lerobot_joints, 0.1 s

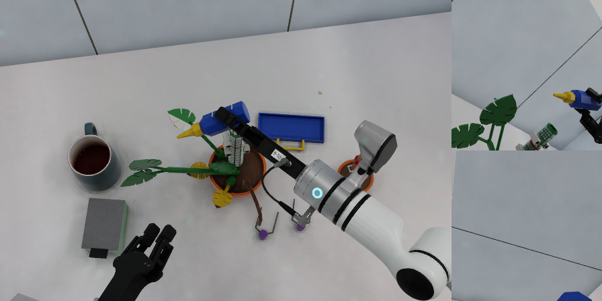R joints 5 103 -122 -105 49 9 50, 430 -18 283, 74 66 -13, 12 -32 -94, 30. L joints 26 -86 145 113 -40 21 -20, 288 97 231, 81 -56 -18, -30 -64 70, 32. Camera 102 23 1030, 35 -4 -94, -11 -99 0
{"right_j1.pos": 5.4, "right_j2.pos": 103.4, "right_j3.pos": -121.8, "right_j4.pos": -105.0, "right_j5.pos": 49.1, "right_j6.pos": 9.4, "right_j7.pos": 49.7, "right_grip.pos": 48, "left_j1.pos": 26.0, "left_j2.pos": -86.1, "left_j3.pos": 144.8, "left_j4.pos": 113.4, "left_j5.pos": -40.0, "left_j6.pos": 20.9, "left_j7.pos": -19.9, "left_grip.pos": 52}

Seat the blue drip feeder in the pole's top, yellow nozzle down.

{"right_j1.pos": 5.8, "right_j2.pos": 108.9, "right_j3.pos": -112.9, "right_j4.pos": -111.9, "right_j5.pos": 39.0, "right_j6.pos": 29.0, "right_j7.pos": 51.1, "right_grip.pos": 0, "left_j1.pos": 30.3, "left_j2.pos": -88.4, "left_j3.pos": 143.8, "left_j4.pos": 115.4, "left_j5.pos": -36.1, "left_j6.pos": 14.4, "left_j7.pos": -11.8, "left_grip.pos": 54}
